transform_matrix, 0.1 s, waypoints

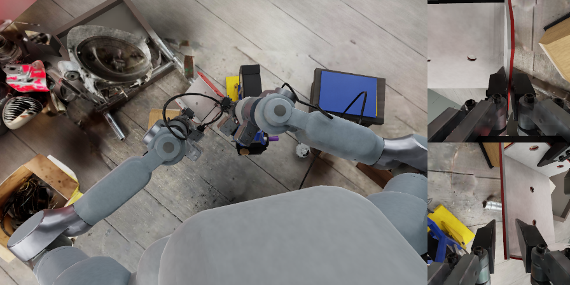R 435 -58 304, 47 34 -81, 50 66 56, 22. L 457 44 263, 58 -22 -79, -42 75 -51, 4. Camera 102 32 1203, 24 -5 -97, -22 -98 0
right matrix: -0.728 0.496 0.474 0.435 0.670 0.662 0.336 -0.058 -0.147 0.563 -0.814 0.304; gripper: 0.022
left matrix: -0.698 -0.422 0.578 0.457 -0.630 0.746 -0.216 0.044 -0.340 -0.515 -0.787 0.263; gripper: 0.004

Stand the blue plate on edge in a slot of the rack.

right matrix: -0.728 0.498 0.470 0.411 0.670 0.660 0.339 -0.073 -0.141 0.562 -0.815 0.334
left matrix: -0.704 -0.420 0.572 0.457 -0.625 0.750 -0.218 0.044 -0.337 -0.511 -0.791 0.263; gripper: 0.000
